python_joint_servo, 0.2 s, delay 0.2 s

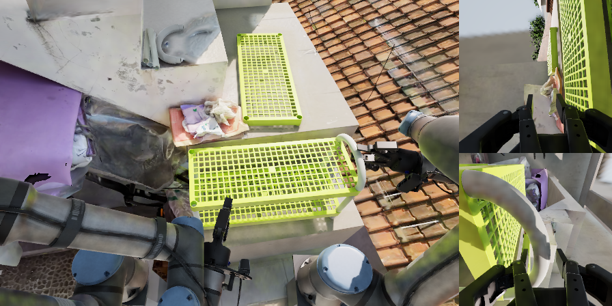R joints -125 -111 -108 -145 156 -276, 344 -418 324, 21 98 3, -3 -2 100, 42. L joints -175 -84 -140 -125 198 -77, 149 -15 336, 97 -22 6, 7 3 -100, 34. Camera -153 -29 1019, 57 2 -82, 3 -100 0
right.servo_j([-2.190, -1.930, -1.889, -2.530, 2.727, -4.816])
right.gripper.move(0.042)
left.servo_j([-3.056, -1.460, -2.438, -2.187, 3.453, -1.350])
left.gripper.move(0.034)

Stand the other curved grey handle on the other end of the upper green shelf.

right.servo_j([-2.228, -1.971, -1.829, -2.545, 2.688, -4.810])
left.gripper.move(0.035)
